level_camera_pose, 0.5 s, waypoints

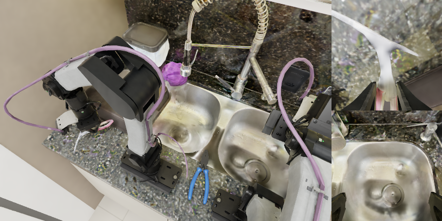R 347 518 306, 33 71 63, 89 0 -46, 89. L -253 636 375, 2 100 -1, -43 2 90, 21. Camera 876, 0 82 57, 100 0 0
R587630326533571563589500454089 L437659344502600499457502590021

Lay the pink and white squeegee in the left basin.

L453656353501600498510502600000
